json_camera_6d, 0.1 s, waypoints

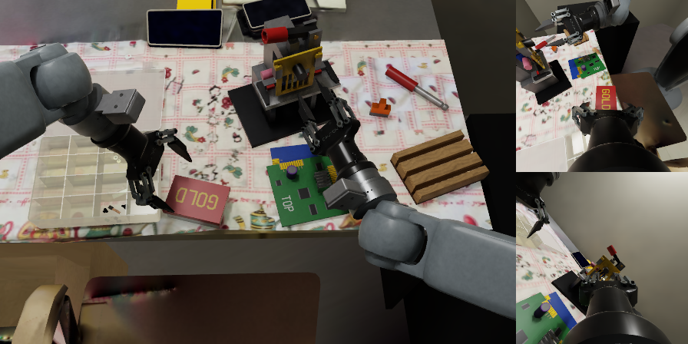R 91 -142 890, -36 -82 45, 66 -56 -50, 43. L -134 26 897, 49 51 71, -25 86 -45, 101. Camera 876, 0 -47 -88
{"right": {"position": [0.091, -0.142, 0.890], "rotation": [-0.660, -0.113, -0.742, 0.659, -0.562, -0.500], "gripper": 0.043}, "left": {"position": [-0.134, 0.026, 0.897], "rotation": [0.835, -0.048, -0.547, -0.245, 0.859, -0.449], "gripper": 0.101}}

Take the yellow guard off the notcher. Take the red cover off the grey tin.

{"right": {"position": [0.083, -0.163, 0.896], "rotation": [-0.651, -0.122, -0.749, 0.668, -0.561, -0.489], "gripper": 0.042}, "left": {"position": [-0.122, 0.039, 0.914], "rotation": [0.835, -0.048, -0.547, -0.246, 0.858, -0.451], "gripper": 0.101}}
